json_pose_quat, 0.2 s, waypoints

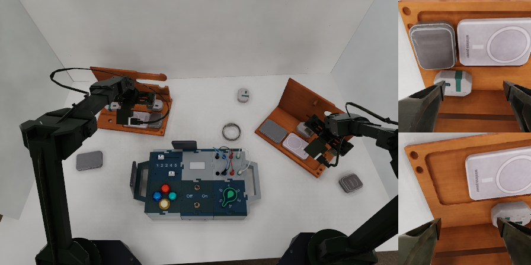R 353 -414 72, 18 -17 -97, 78 63 3, 68. L 532 213 71, 24 -7 -97, 18 98 -3, 67. Camera -3 -1 871, 46 0 -89, -3 -100 -2
{"right": {"position": [0.353, -0.414, 0.072], "rotation": [0.117, 0.429, 0.895, -0.040], "gripper": 0.068}, "left": {"position": [0.532, 0.213, 0.071], "rotation": [0.126, 0.089, 0.988, -0.025], "gripper": 0.067}}

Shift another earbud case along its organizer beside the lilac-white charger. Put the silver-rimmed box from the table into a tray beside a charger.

{"right": {"position": [0.285, -0.455, 0.074], "rotation": [0.036, 0.507, 0.861, 0.006]}, "left": {"position": [0.535, 0.279, 0.077], "rotation": [0.136, 0.041, 0.990, -0.013], "gripper": 0.068}}
